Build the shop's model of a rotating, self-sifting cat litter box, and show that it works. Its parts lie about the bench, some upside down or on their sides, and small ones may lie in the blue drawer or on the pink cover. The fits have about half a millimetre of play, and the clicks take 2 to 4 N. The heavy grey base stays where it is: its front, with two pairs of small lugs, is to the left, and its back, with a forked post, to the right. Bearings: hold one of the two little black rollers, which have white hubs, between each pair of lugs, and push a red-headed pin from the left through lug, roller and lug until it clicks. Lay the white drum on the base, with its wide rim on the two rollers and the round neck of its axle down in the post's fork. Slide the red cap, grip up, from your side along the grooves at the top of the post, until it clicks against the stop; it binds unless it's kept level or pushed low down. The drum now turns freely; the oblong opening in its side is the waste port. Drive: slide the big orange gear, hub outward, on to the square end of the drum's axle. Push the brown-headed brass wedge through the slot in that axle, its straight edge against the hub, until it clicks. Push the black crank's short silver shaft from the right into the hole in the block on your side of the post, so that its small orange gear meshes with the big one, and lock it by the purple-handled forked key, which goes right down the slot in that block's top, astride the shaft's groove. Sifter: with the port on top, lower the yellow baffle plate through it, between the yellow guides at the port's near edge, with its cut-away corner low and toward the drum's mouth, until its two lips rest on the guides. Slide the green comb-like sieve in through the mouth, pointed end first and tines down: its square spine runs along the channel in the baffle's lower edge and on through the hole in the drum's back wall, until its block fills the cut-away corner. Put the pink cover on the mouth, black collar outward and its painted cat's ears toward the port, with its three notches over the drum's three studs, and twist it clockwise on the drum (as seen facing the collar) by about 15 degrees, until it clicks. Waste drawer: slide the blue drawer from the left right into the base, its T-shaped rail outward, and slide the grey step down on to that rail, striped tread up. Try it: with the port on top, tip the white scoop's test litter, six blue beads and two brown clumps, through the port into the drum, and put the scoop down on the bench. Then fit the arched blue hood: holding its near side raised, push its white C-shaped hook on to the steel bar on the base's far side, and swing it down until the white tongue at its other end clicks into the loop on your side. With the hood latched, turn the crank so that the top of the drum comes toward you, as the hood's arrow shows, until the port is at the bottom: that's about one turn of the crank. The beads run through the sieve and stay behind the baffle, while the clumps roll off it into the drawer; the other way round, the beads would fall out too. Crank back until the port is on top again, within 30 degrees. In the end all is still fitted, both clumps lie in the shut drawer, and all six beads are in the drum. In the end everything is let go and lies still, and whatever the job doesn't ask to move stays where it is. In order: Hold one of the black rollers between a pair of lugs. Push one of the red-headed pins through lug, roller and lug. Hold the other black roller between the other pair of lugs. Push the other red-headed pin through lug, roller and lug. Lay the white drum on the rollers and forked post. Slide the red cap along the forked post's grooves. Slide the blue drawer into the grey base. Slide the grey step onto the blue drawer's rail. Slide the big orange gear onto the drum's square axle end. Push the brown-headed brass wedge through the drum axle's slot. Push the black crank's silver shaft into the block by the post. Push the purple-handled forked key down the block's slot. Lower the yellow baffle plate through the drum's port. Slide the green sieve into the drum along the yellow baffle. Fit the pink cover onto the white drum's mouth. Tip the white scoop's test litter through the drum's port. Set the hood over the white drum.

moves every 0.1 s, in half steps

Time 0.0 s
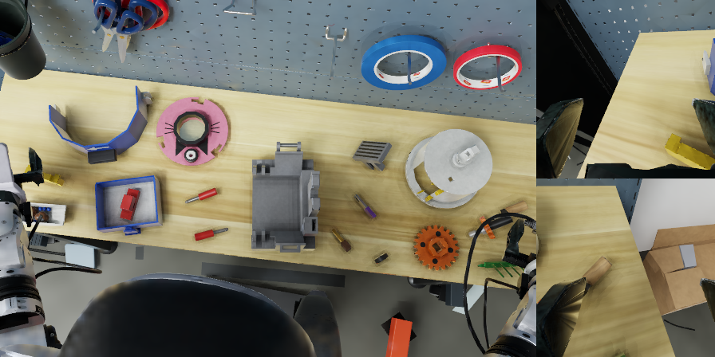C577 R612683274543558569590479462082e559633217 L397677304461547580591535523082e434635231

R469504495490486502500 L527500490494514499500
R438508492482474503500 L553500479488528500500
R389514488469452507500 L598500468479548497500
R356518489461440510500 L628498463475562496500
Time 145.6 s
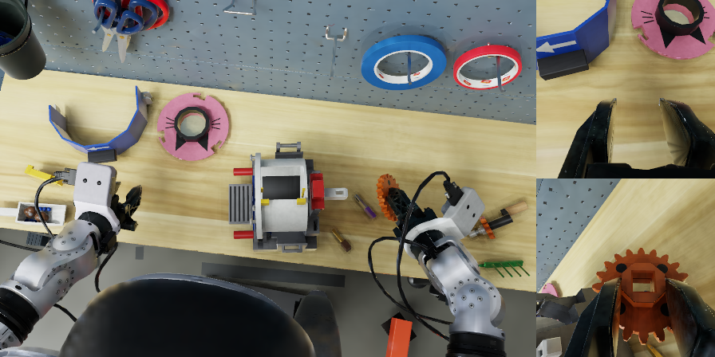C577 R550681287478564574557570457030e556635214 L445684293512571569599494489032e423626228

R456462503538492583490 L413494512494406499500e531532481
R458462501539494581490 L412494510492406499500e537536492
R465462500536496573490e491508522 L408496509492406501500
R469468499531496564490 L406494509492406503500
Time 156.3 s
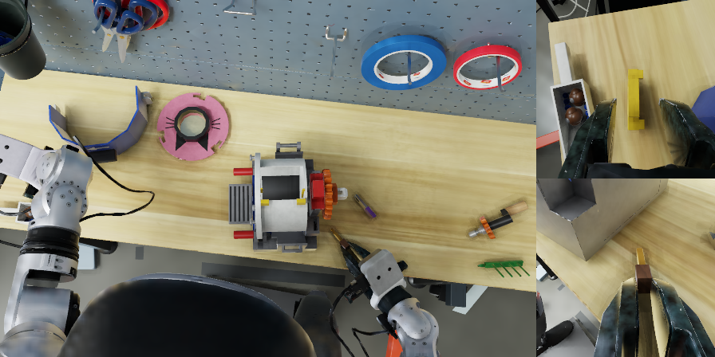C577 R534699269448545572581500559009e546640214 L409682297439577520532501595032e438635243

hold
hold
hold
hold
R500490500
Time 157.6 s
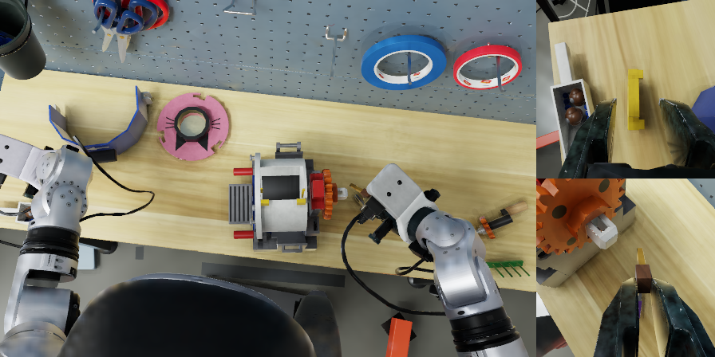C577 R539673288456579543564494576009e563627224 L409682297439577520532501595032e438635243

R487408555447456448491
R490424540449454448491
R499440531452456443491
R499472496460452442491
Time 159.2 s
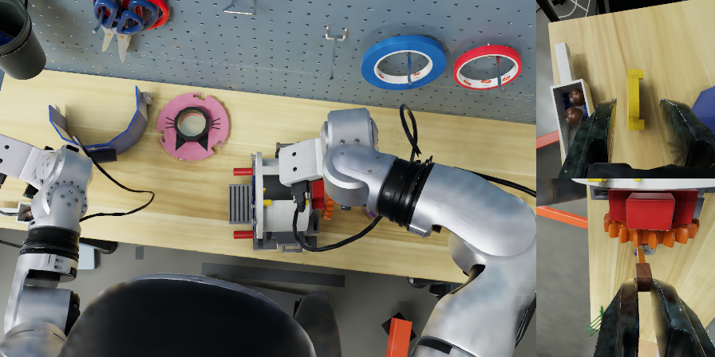C577 R532662285514598486497515599009e551603263 L409682297439577520532501595032e438635243

R494492515507500503491
R494492515507500503491
R496492515507502503491
R496492515507502503491
R496492515507502503491
R494486515507502503491
R497478517507502503491
R495476521507502503491
R492474528507502503491
R494478525507502503491
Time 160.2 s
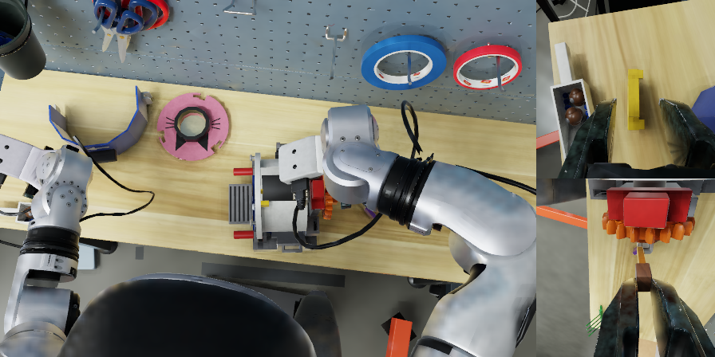C577 R532661286514598486497515599009e551602263 L409682297439577520532501595032e438635243

R493480521507502503491e493480507
R495482519507502503491e495482505
R497484517506502501491
R497488517506502501491
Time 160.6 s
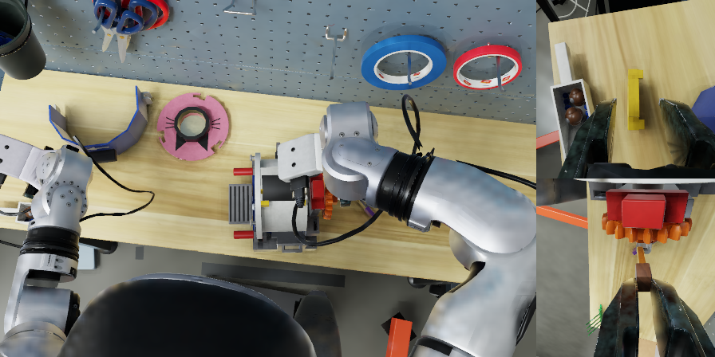C577 R531660286514598485497515599009e551601263 L409682297439577520532501595032e438635243

R497486519507502503491
R495488517507502503491
R496490511
R499494506
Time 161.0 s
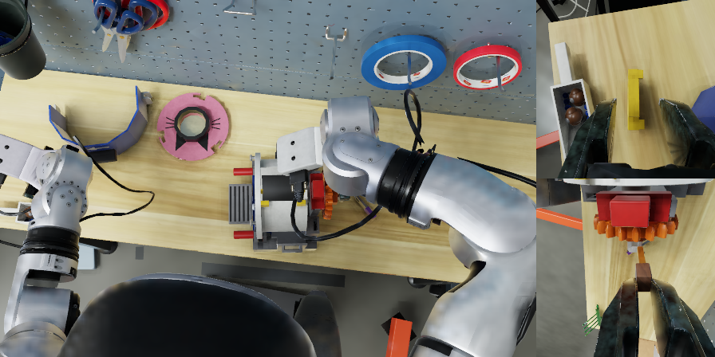C577 R531659288513598488497513599009e550600263 L409682297439577520532501595032e438635243

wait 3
R499504496
R501508492500502498491
R500512490
R500516488500504498491
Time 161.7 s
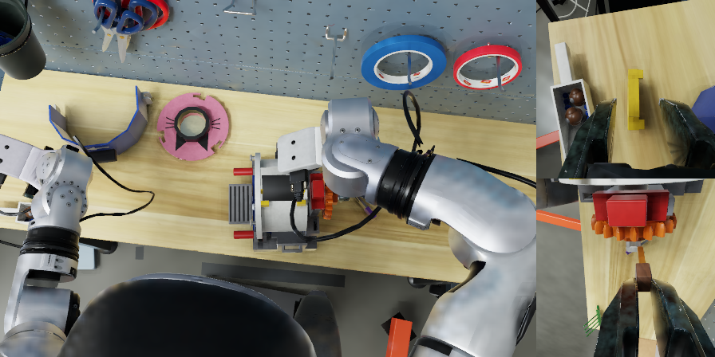C577 R531660288514598489499512599009e550600263 L409682297439577520532501595032e438635243

R500516488
R500514490
R499512494
R499512496
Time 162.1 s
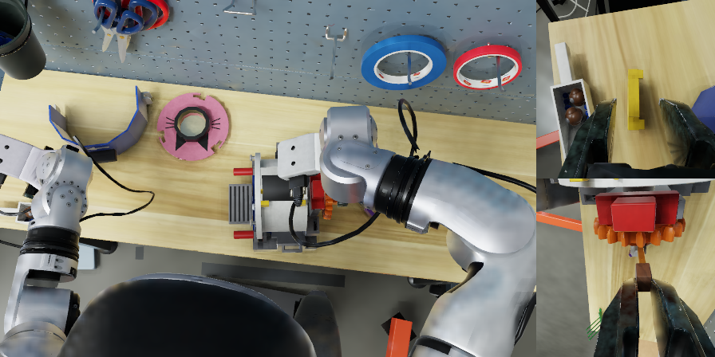C577 R531662287514598488500512599009e551602263 L409682297439577520532501595032e438635243

R497512496
R499514496
R499516496
R499518496e494504503
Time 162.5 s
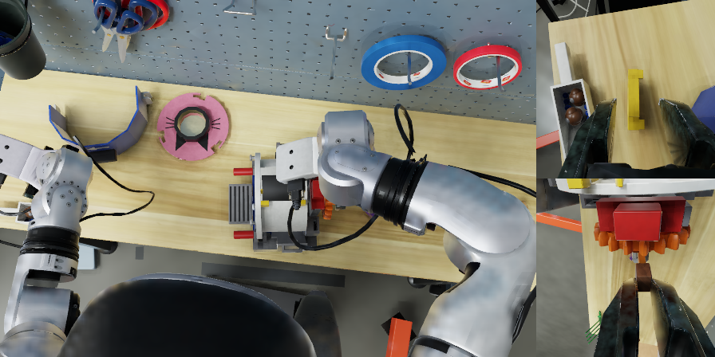C577 R531664287514598489500512599009e550603263 L409682297439577520532501595032e438635243

R499516496
R499518494
R499518494
R499518494
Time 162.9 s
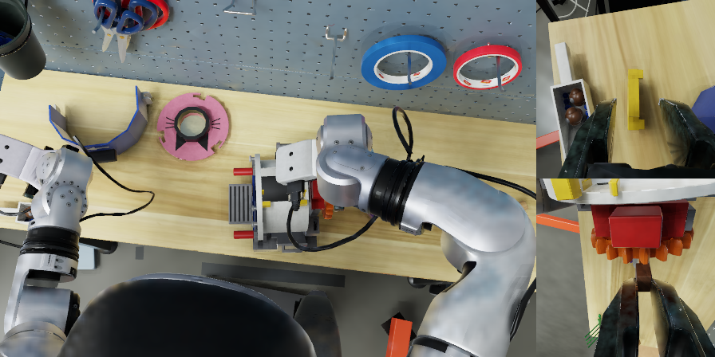C577 R531666286514598489501511599009e550604263 L409682297439577520532501595032e438635243

R499518492
R498518490496498499491
R498514490
R499510492
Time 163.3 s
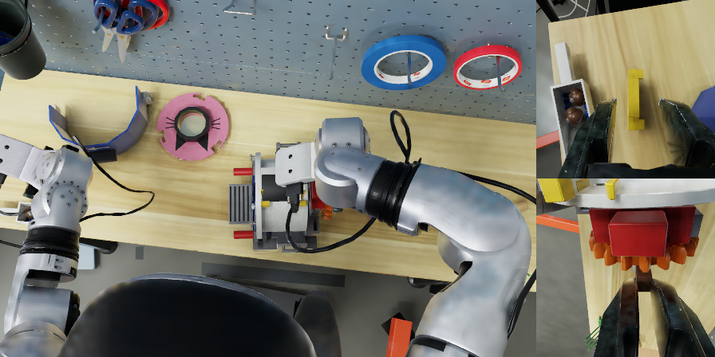C577 R531668286514598488501512599009e549605263 L409682297439577520532501595032e438635243

R499508492
R499508492
R499508492
R499508492
R499508492
R499508492
R499508492
R498510490
R498512490
R498512490
R498512490
R498512490
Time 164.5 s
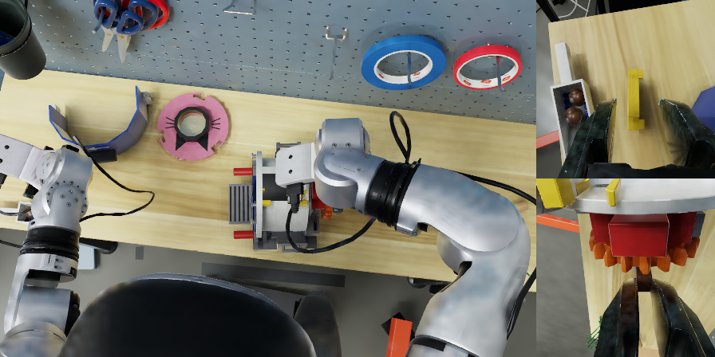C577 R531668286514598488502512599009e549605263 L409682297439577520532501595032e438635243

R498512490
R500500500500500500491
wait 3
R500502498500500500514
R500502498500500500514
R500502498500500500510
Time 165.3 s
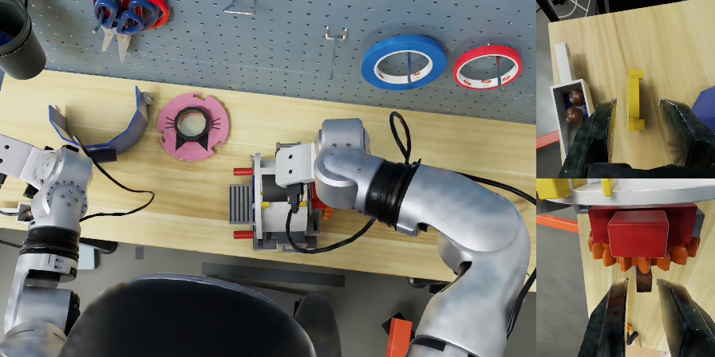C577 R531668286514598488501512599021e549605263 L409682297439577520532501595032e438635243

hold
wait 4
R498486502
R499472504
R510458486505504505514
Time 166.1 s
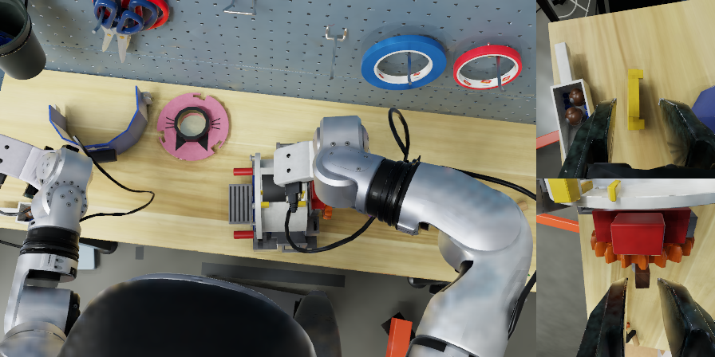C577 R531665286514598489500511599024e551604262 L409682297439577520532501595032e438635243

R525452468510508513514
R544468432523512527507
R551488405532512535500
R566504406537506530500
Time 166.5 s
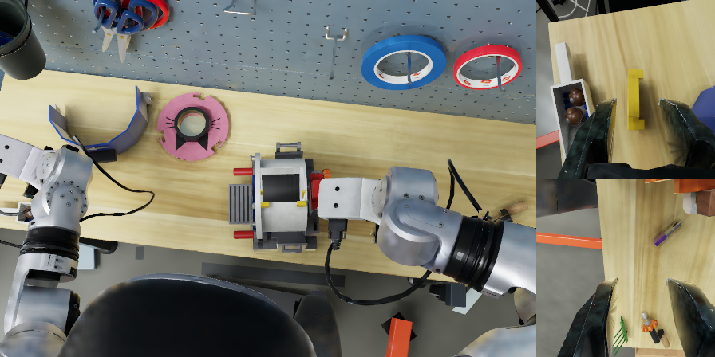C577 R543663271500600499512501599034e567602247 L409682297439577520532501595032e438635243

R567506428540492524500
R577524475535474500500
R584544507524462484500
R594562529517454469500
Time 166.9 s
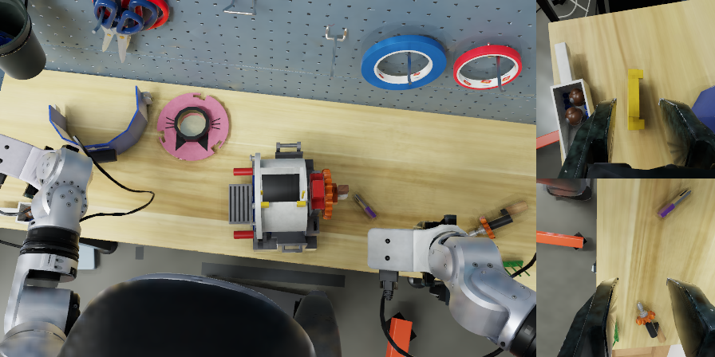C577 R557668267500598518498482598034e575598228 L409682297439577520532501595032e438635243

R626574516509460454500
R630576515506458450500
R628578514506458450500
R623568508504464453500
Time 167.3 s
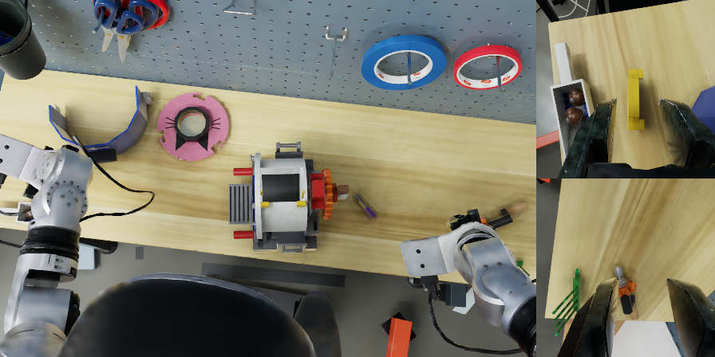C577 R576681273519594528468479592034e575604229 L409682297439577520532501595032e438635243

R612558504503470457500
R587540498501480467500
R566528493498486476500
R542514487497494484500
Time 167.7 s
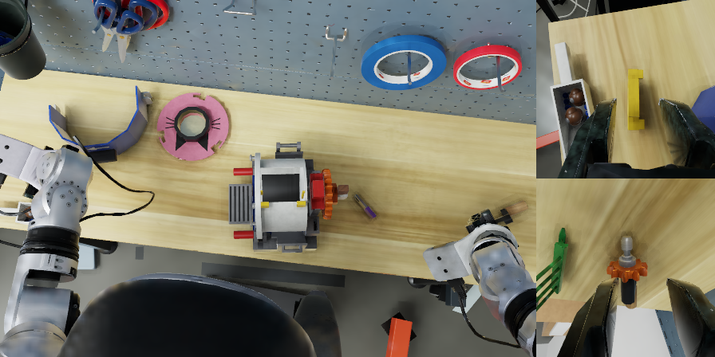C577 R588688275530589534453482587034e573610232 L409682297439577520532501595032e438635243

R526506486496498490500
R518502485497500494500
R516502485
R516502485
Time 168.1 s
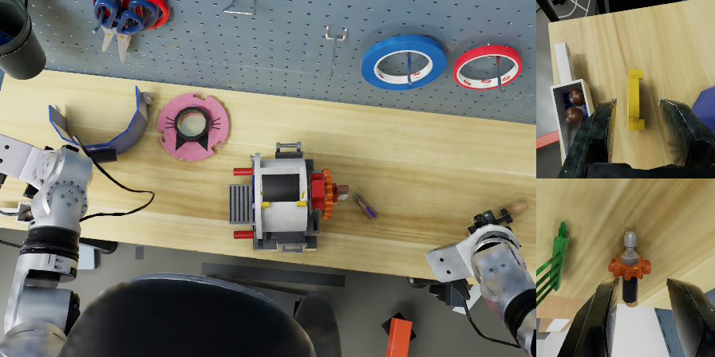C577 R589689275531589535452483586034e573611232 L409682297439577520532501595032e438635243

R514502484495502497500
R512502488
R509500492
R505500495
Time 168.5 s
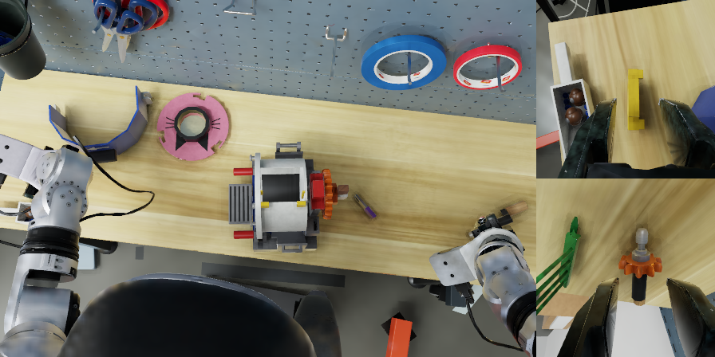C577 R591689274532589533452485586034e573611231 L409682297439577520532501595032e438635243

hold
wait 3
R507508505
R516514510
R523518517
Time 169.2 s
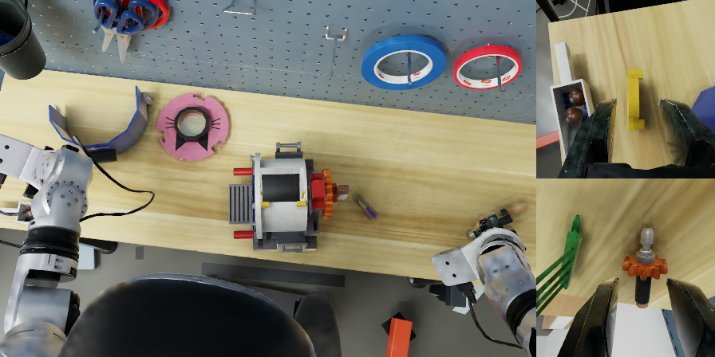C577 R592690274532589533452486586034e572612232 L409682297439577520532501595032e438635243

R521516519500502500500
R518512511
R516510510
R512508510
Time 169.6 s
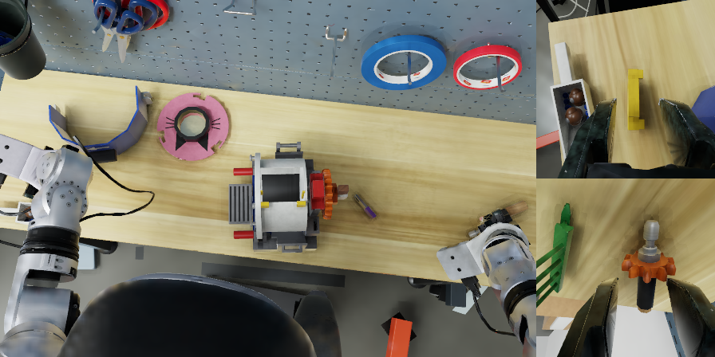C577 R595693276533589532452486587034e570615235 L409682297439577520532501595032e438635243

R510510513
R512508512
R510506511
R511506508
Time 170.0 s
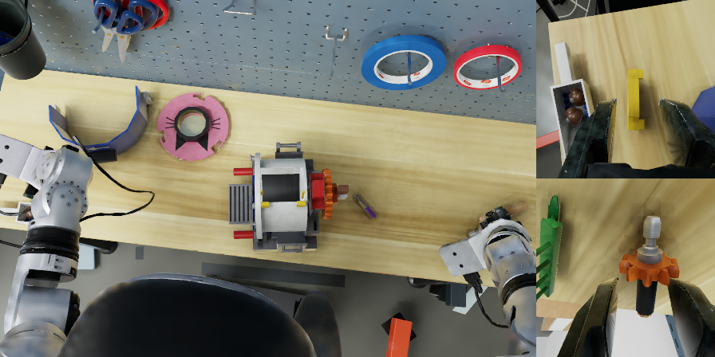C577 R597695277533589532452486587034e568618236 L409682297439577520532501595032e438635243

R510506509
R508504509
R505500505
R503498506502500500465
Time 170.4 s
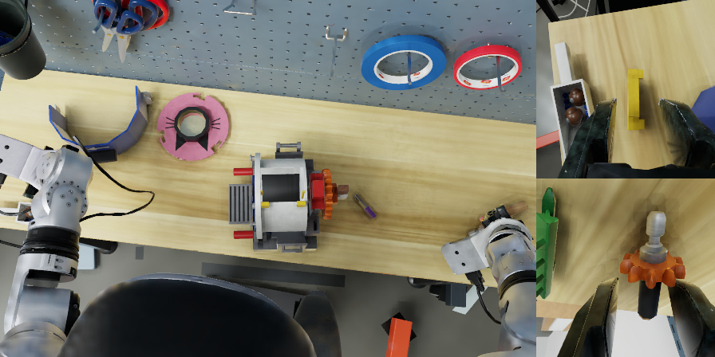C577 R598695278533589532452486587027e567619237 L409682297439577520532501595032e438635243

R499498506502500500465
R501498504502500500480
R501500504502500500486
R499500504502500500486
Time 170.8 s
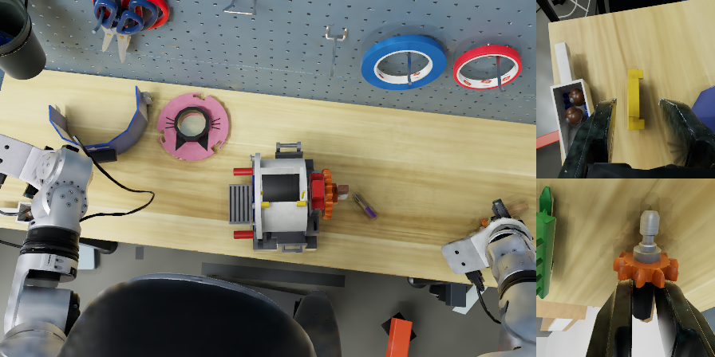C577 R598695278533589532452486587015e567619237 L409682297439577520532501595032e438635243

R500500502500500500486
R498500502
hold
hold
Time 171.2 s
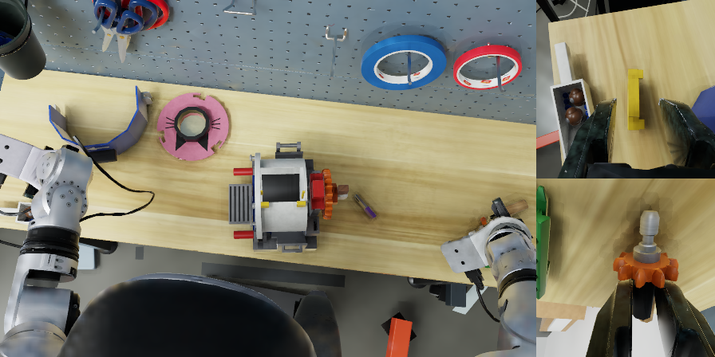C577 R598695278532589532452486587015e567619237 L409682297439577520532501595032e438635243

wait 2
R500486500
R500472500
R460462500516500512490
R423458502530502523490
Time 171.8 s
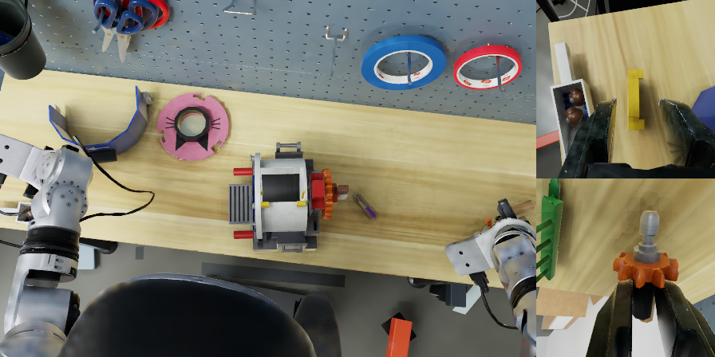C577 R596691277531588535454482587015e570614234 L409682297439577520532501595032e438635243

R375466506547504537490
R350472512558506543490
R346472511562508545490
R352464514564510544490
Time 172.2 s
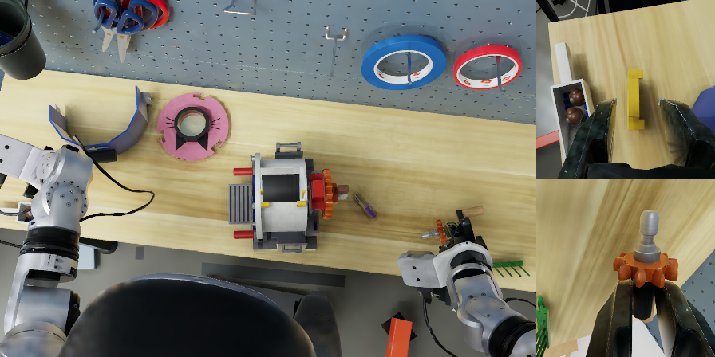C577 R572687276512579560466446577015e572614226 L409682297439577520532501595032e438635243

R354462514564508544490
R354462510564508544490e467572457
R374464508559508539490e459572458
R391460514554506532490
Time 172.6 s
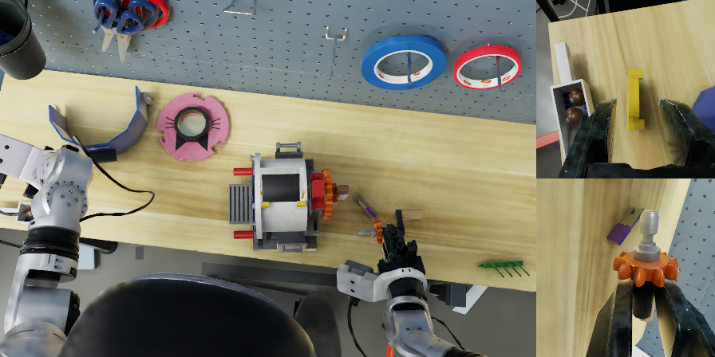C577 R547684276499556583490418556015e567625219 L409682297439577520532501595032e438635243

R425464514542504522490
R448478504527502516490
R466486502515500508490
R468488501509500505490
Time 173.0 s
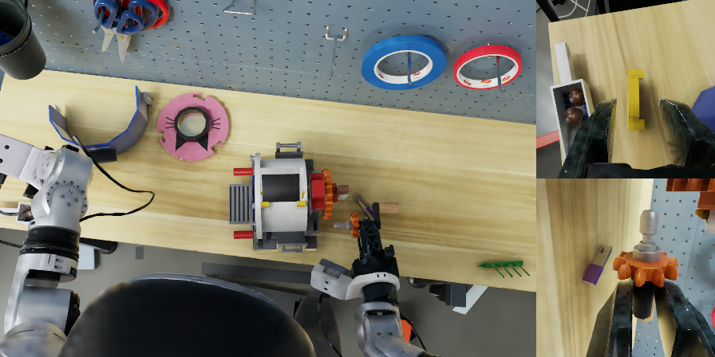C577 R539681277497543590497410543015e562631218 L409682297439577520532501595032e438635243

R469490499
R469492497
R473492496
R479492497
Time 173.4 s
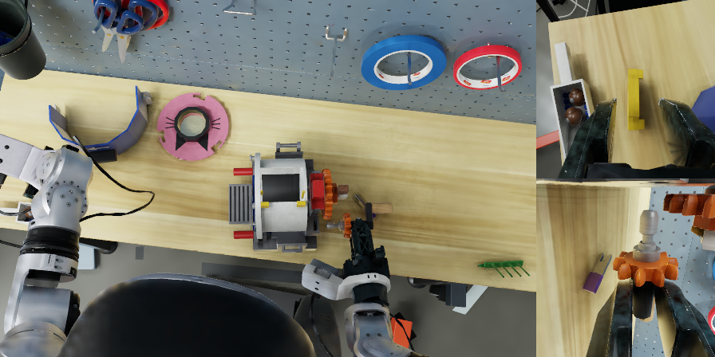C577 R537681277498542591497409542015e560632218 L409682297439577520532501595032e438635243

R484492499503496504490
R484492499503496506490
R486492498503498506490
R488492498
R489492498
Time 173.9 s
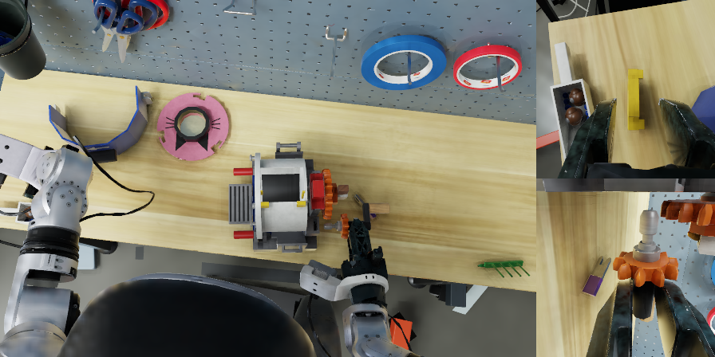C577 R536681277497542591497409542015e560632217 L409682297439577520532501595032e438635243

R492494501
R496498501
hold
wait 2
R496500499498500498490
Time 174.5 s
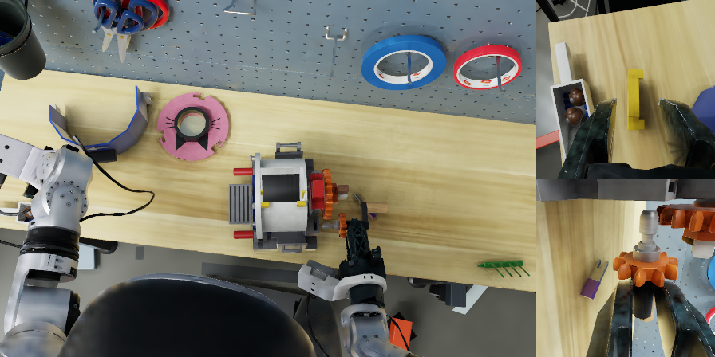C577 R535680277497541591498409541015e560633217 L409682297439577520532501595032e438635243

R492500499
R488500498
R488500498
R486500500
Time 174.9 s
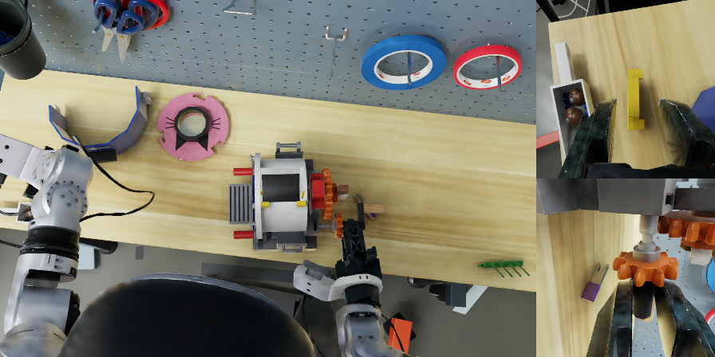C577 R533680277497542591497409542014e559633217 L409682297439577520532501595032e438635243

R484500501
R482502499
R480500499
R480500499
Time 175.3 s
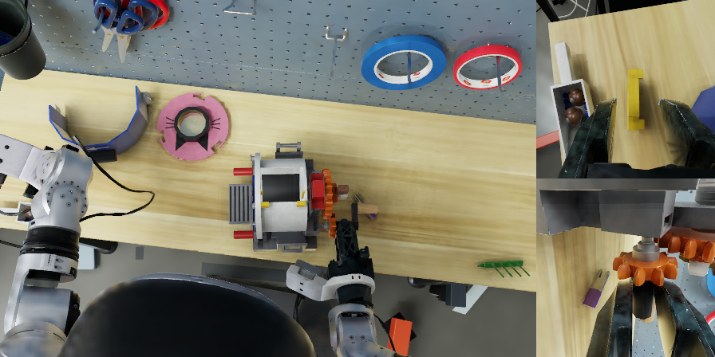C577 R531680277498542591498409542014e557635218 L409682297439577520532501595032e438635243

R484500501498496500490
R482500499
R482500499498498502490
R488498500
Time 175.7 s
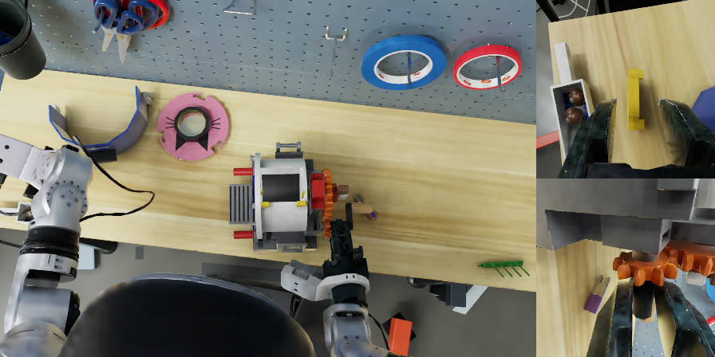C577 R529680277497543590497410543014e557635218 L409682297439577520532501595032e438635243

R492498499
R492498499
R494498499
R494498501
R494498499
R494500499
R494500501
R496498501
R496498501
R496498501
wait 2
R498500500
R500500500
R500500500500500500514
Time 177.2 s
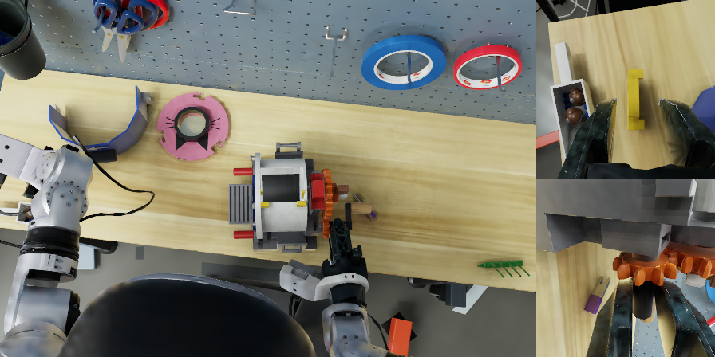C577 R528680277496543590497410543015e556635218 L409682297439577520532501595032e438635243

R500500498500500500514
R502502498498500500510
R506506497
R506506497
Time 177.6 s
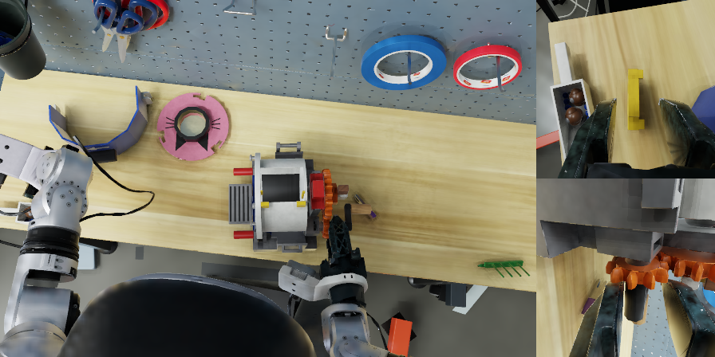C577 R528679277495542591498409542026e557635218 L409682297439577520532501595032e438635243

R506506497
R506506497
R506504497
R512498488
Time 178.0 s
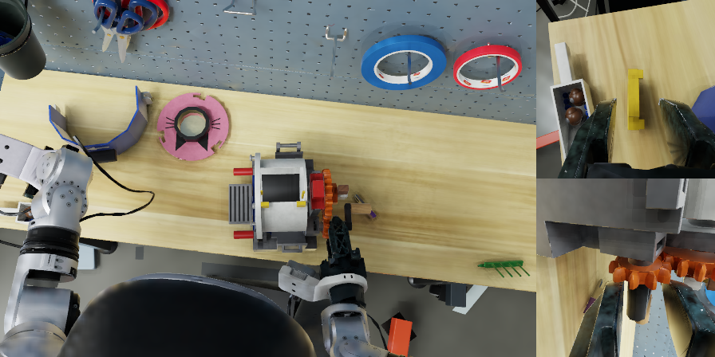C577 R528680277495543590498410543026e557635218 L409682297439577520532501595032e438635243

R519494479
R533484464495502505500
R542476459492502511500
R550482470479508536500
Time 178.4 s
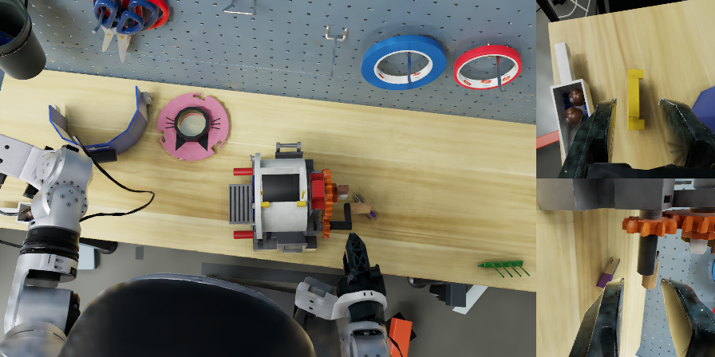C577 R535678269494549587502413549026e563629214 L409682297439577520532501595032e438635243

R546490486469512556500
R536506510465518571500
R525518526466522574500
R524528537466526574500
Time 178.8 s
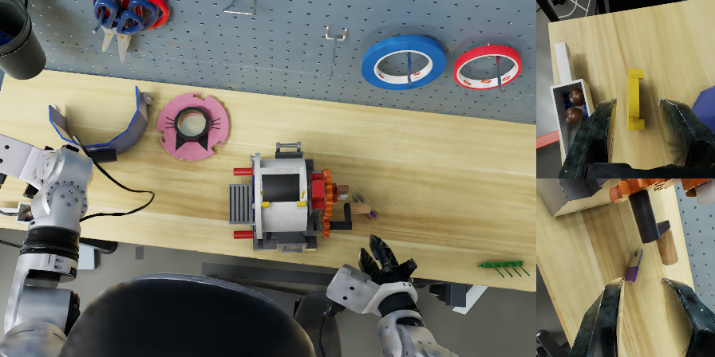C577 R540681270480562576538434565026e570620214 L409682297439577520532501595032e438635243

R533530539463526571500
R537530541463528569500
R539530540465528569500
R536526537469528562500
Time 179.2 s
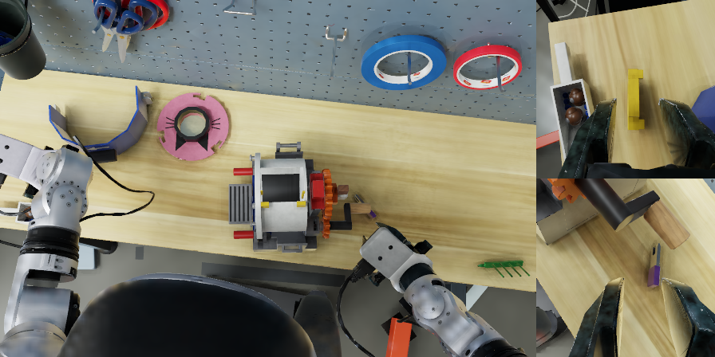C577 R543688275461567563568474569026e570621218 L409682297439577520532501595032e438635243

R540520536472526553500
R537512526479520536500
R534508521487516522500
R526502512494510511500
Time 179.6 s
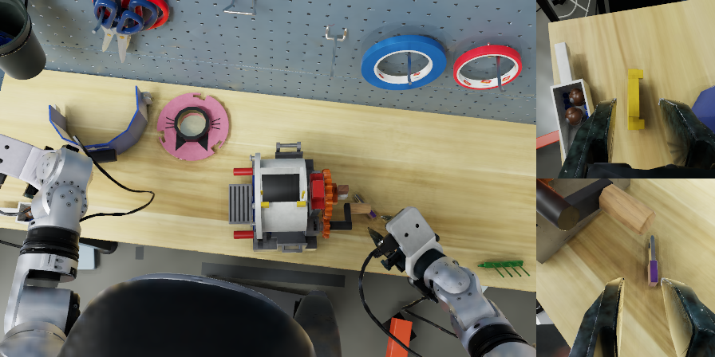C577 R545691277452565559577500564026e567624221 L409682297439577520532501595032e438635243

R520498513499508504500
R518496511
R516494512504506497500
R516494512504504497500
